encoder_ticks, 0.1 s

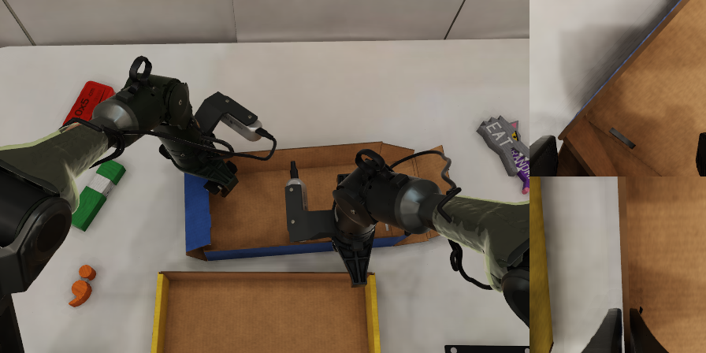R joints 41 105 -51 -5 39 -50, 231 -117 45, 1 -1 -100, 100 7 1, 3. L joints -26 120 -80 -13 53 24, 341 99 59, -4 -16 -99, -65 -75 14, 78. Camera -9 -11 857, 40 2 -92, 0 -100 -2
2512,3239,1464,1995,2492,1476,3,1754,3418,1142,1902,2652,2315,78

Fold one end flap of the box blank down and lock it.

2506,3257,1468,2003,2480,1510,0,1745,3414,1171,1888,2676,2300,62
